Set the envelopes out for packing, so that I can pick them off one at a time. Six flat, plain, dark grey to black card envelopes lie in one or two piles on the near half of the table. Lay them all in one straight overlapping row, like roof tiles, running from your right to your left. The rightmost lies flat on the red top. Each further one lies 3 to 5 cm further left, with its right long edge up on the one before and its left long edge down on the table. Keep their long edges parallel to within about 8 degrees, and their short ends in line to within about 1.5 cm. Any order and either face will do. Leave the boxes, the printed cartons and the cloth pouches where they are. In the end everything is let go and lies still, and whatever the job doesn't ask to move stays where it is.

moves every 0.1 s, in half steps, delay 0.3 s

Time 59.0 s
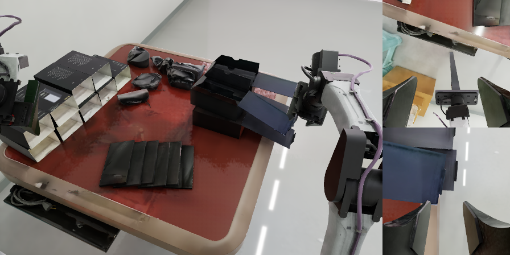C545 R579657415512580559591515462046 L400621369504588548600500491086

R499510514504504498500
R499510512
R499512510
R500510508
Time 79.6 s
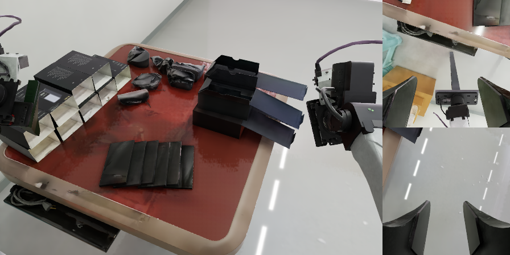C545 R581627370529567569594468492047 L400621369504588548600500491086

R466496426461506544505
R466506438466504538500
R469512446470502532500
R473520458474502526500
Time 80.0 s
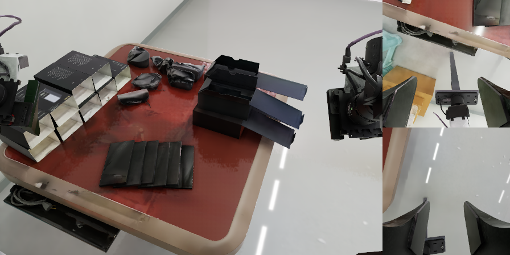C545 R582619362519579559598485489050 L400621369504588548600500491086

R474522468479500521500
R475520476481500517500
R479518481483500515500
R481516483485500515500
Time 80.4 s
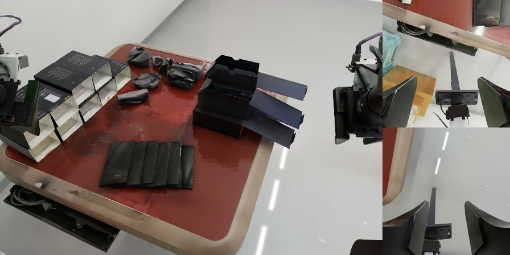C545 R580617357513584553599493488051 L400621369504588548600500491086

R481516485485500515500
R483514485487500513500
R489510487492502507500
R493504490496502504500
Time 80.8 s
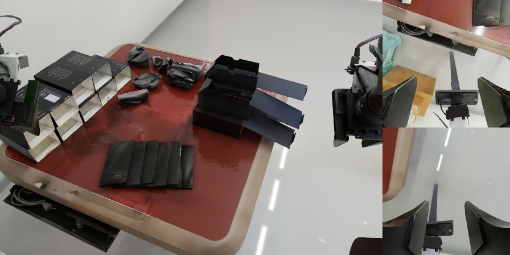C545 R579618356510586550599495489051 L400621369504588548600500491086

R498502494
hold
hold
hold
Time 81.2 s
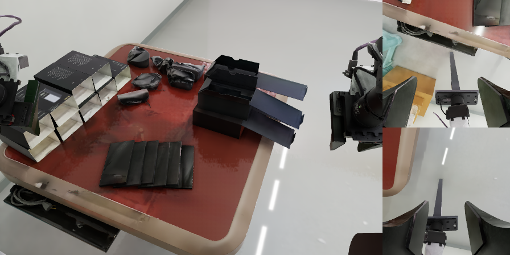C545 R578619355507588546599499488051 L400621369504588548600500491086

hold
hold
hold
hold
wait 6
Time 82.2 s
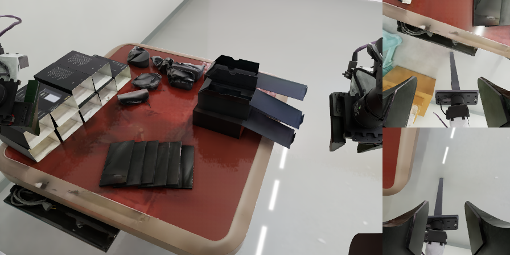C545 R577620355506589546599499488051 L400621369504588548600500491086

done
